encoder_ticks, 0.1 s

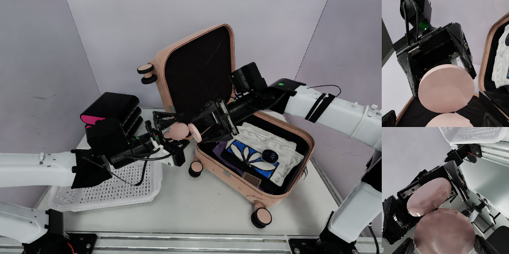R joints 45 97 94 -41 -61 85, 191 -9 339, -37 87 -32, -43 -46 -78, 57. L joints -61 72 40 37 1 82, 198 36 335, 47 -88 10, -7 -15 -99, 85. Camera -174 15 670, 75 0 -66, 1 -100 2
2559,3148,3123,1584,1354,3019,57,1355,2867,2508,2464,2060,2982,85

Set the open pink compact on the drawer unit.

2559,3156,3130,1591,1363,3035,50,1253,2875,2504,2440,1750,3001,86
